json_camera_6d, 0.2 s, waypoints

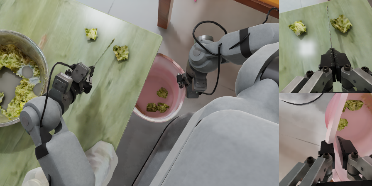R 162 -23 1315, -14 26 96, -99 0 -14, 11. L -153 -81 1132, 32 -45 83, 85 53 -4, 1. Camera 1707, 0 -17 -99
{"right": {"position": [0.162, -0.023, 1.315], "rotation": [0.034, 0.967, -0.254, -0.990, -0.003, -0.144], "gripper": 0.011}, "left": {"position": [-0.153, -0.081, 1.132], "rotation": [0.422, -0.721, -0.550, 0.848, 0.528, -0.041], "gripper": 0.001}}

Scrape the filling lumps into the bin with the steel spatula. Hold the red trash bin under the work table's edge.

{"right": {"position": [0.163, -0.026, 1.315], "rotation": [0.033, 0.967, -0.252, -0.990, -0.003, -0.140], "gripper": 0.000}, "left": {"position": [-0.164, -0.106, 1.148], "rotation": [0.468, -0.689, -0.553, 0.818, 0.575, -0.023], "gripper": 0.000}}
